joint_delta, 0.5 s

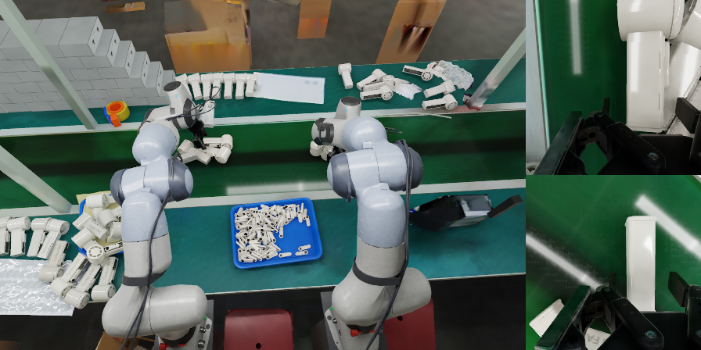R joints 9 35 -15 -105 9 134 -48, 616 -352 31, -10 -4 -99, -62 79 3, 63. L joints 4 56 -7 -67 -5 121 -87, 758 240 41, -2 -19 -98, -100 0 2, 77. Camera -134 19 1192, 52 -3 -86, -6 -100 -1

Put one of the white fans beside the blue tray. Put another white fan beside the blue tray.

R496513502516500491501437 L496500504500500500500423
